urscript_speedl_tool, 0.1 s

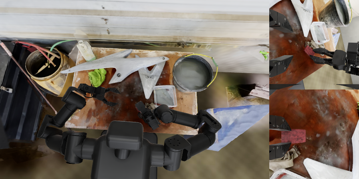R 64 1197 192, -19 92 33, 81 -4 58, 34. L -113 1102 273, 76 65 -5, -20 17 -96, 68. Camera 1273, 1 96 29, 100 -1 0

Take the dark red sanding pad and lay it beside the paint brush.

speedl(in_tool([0.171, -0.034, 0.013, 0.27, 0.13, -0.95]), a=5) # right
rq_move(188) # right
speedl(in_tool([0.000, 0.000, 0.000, 0.00, 0.00, 0.00]), a=5) # left
rq_move(92) # left
